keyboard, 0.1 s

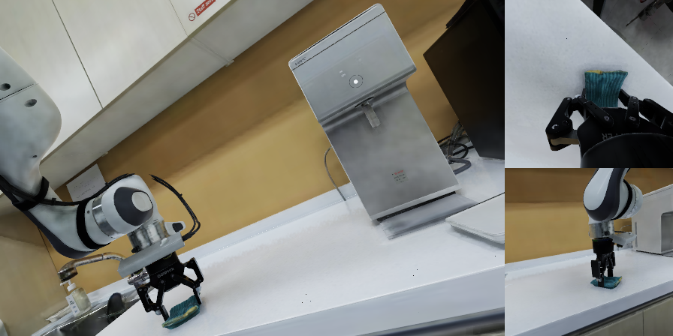R -279 202 603, 0 100 -1, -98 0 -21, 73. Camera 210, 3 -5 100, 90 44 0

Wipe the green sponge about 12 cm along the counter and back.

> a14 r1 w6 x40
